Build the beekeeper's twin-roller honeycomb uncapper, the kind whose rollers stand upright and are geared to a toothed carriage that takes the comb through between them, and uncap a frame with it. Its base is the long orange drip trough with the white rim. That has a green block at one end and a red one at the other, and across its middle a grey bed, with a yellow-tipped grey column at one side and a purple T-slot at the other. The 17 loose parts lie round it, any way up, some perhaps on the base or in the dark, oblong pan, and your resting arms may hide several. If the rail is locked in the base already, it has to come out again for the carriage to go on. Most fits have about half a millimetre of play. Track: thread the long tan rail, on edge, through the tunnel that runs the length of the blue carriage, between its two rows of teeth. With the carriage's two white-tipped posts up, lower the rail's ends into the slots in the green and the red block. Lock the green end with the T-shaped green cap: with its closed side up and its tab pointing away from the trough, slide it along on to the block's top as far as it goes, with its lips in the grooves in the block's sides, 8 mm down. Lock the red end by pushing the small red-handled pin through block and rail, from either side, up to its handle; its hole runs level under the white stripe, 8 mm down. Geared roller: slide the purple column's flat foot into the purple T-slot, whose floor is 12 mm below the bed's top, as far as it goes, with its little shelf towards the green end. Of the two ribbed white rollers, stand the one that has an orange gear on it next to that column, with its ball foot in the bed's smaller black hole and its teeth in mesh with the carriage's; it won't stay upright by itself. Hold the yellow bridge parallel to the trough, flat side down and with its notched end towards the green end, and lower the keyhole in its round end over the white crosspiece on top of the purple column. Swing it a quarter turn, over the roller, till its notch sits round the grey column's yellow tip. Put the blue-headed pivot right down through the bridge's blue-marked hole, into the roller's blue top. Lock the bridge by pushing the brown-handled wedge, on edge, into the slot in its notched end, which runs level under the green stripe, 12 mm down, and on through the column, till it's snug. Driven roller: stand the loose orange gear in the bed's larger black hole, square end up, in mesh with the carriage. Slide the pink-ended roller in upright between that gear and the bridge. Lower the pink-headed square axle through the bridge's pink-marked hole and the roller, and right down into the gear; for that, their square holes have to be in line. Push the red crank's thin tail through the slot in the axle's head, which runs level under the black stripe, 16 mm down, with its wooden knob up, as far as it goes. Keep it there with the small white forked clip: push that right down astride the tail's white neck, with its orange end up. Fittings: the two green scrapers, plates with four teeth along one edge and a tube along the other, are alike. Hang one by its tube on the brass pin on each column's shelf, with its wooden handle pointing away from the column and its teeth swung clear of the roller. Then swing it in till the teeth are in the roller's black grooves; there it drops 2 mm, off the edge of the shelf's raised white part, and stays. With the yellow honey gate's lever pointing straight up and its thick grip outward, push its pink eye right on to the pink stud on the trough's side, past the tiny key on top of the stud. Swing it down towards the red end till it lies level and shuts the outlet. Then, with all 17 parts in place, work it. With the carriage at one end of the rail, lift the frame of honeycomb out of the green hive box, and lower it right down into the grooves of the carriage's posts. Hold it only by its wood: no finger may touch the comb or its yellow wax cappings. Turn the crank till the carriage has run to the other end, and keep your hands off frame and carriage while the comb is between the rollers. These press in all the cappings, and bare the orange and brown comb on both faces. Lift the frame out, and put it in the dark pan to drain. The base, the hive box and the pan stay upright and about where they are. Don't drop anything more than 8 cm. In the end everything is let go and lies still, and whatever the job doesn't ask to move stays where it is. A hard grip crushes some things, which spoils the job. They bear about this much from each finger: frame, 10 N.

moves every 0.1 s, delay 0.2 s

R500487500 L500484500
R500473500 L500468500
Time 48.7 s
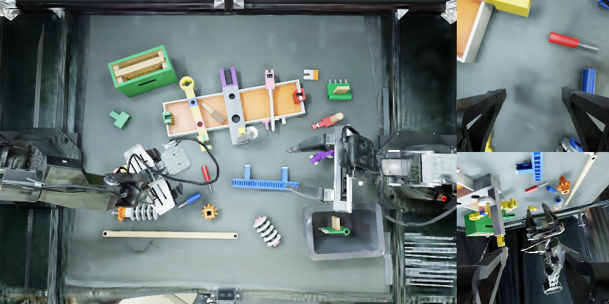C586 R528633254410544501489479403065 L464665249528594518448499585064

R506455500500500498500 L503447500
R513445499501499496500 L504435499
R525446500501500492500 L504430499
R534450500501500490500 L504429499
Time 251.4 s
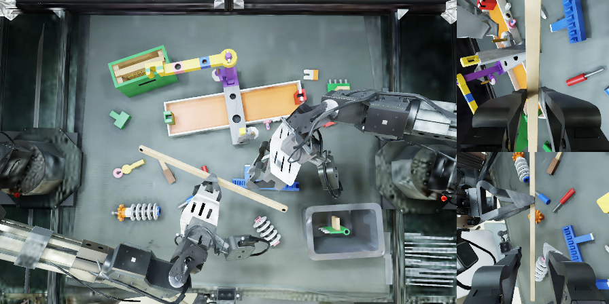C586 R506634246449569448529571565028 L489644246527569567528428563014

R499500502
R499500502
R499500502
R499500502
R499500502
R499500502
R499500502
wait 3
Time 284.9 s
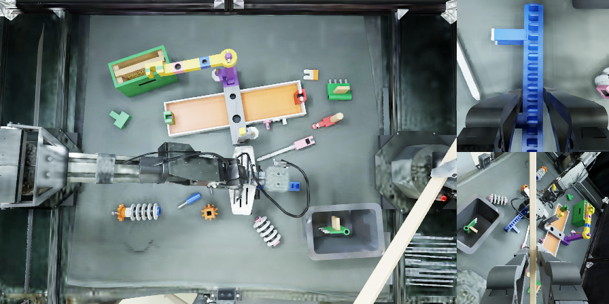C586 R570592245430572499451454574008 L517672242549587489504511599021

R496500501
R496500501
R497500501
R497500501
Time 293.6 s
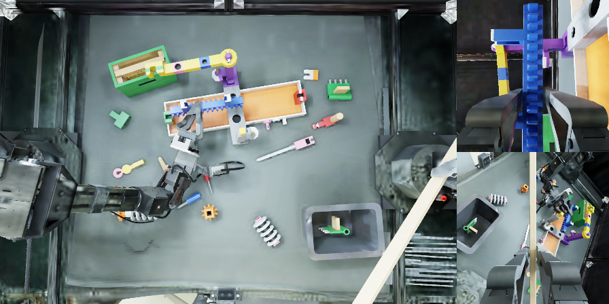C586 R570592245431572499451454574008 L481653289535498594503400497021

R496500501
R496500501
R496500501
R497500502
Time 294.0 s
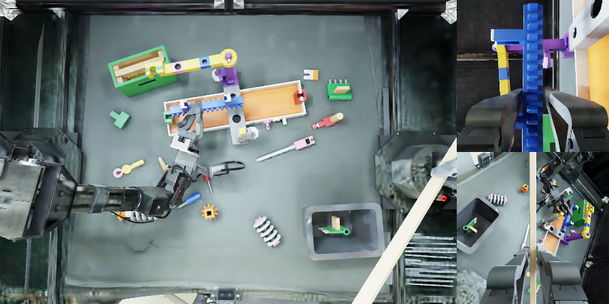C586 R570592245431572499451454574008 L481653288535498594502400497021

R497500502
R496500501
R496500502
R496500501
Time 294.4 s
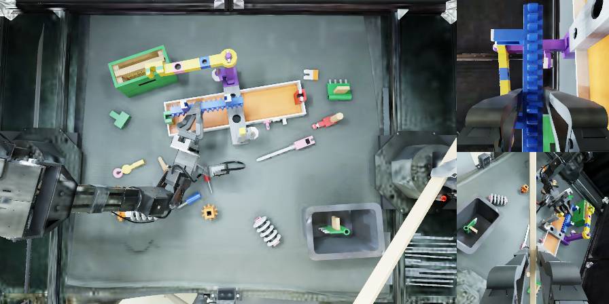C586 R570592246430572499451454574008 L481653288535498594502400497021

R497500501
R497500501
R489509510502502496493
R482519520502505493493
R485516519501506494493
R487519521500506493493
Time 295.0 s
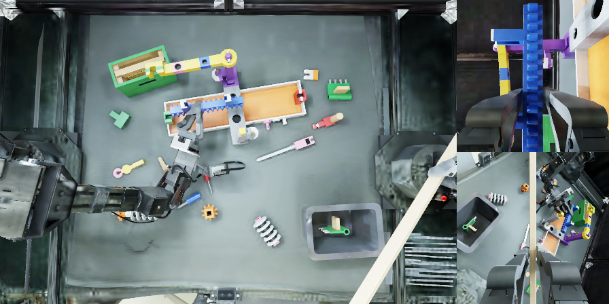C586 R568594248433574502451454574008 L481653288535498594502400497021

R487523522500505492493
R485528530500507490493
R489520521500505493493
R492521522499504494493
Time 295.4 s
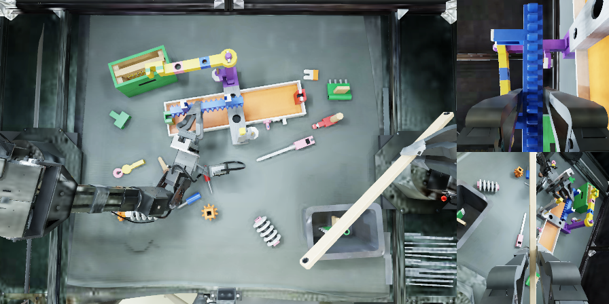C586 R563601256440580507453458578008 L481653288535498594502400497021

R493524525499505493493
R493529533498508491493
R494520522499504494493
R498521522498504495493
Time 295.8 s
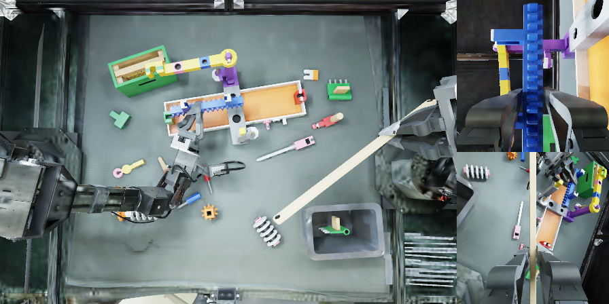C586 R560609264447585509456463582008 L481653288535498594502400497021

R500525526497505494493
R502530532496508493493
R501520522497505495493
R503521520497505495493
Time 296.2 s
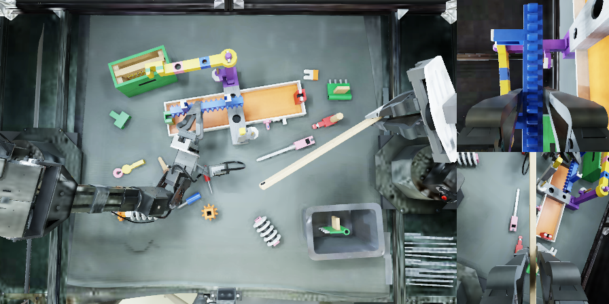C586 R559618273454588509459470586008 L481653288535498594502400497021

R506525523496505495493
R508530528495507494493
R506520520497505496493
R508522518497505497493
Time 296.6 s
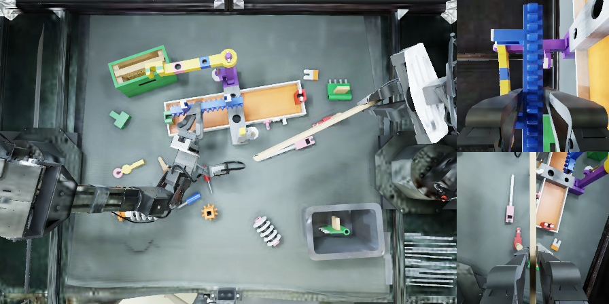C586 R561626281461592508463477590008 L481653288535498594502400497021

R510526520496506497493
R514531525494508495493
R510521517496505497493
R510522515496505497493
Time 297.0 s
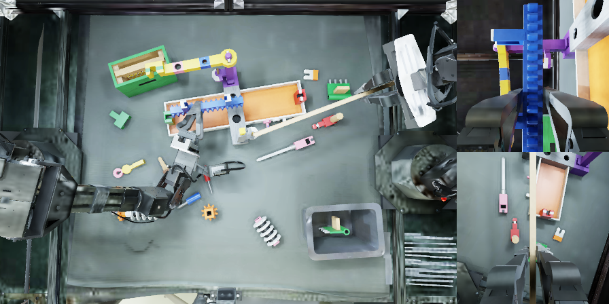C586 R564635288466594505470484594008 L481653288535498594502400497021

R512527517495507497493
R514531518493508497493
R511522514495506498493
R504519510496505498493
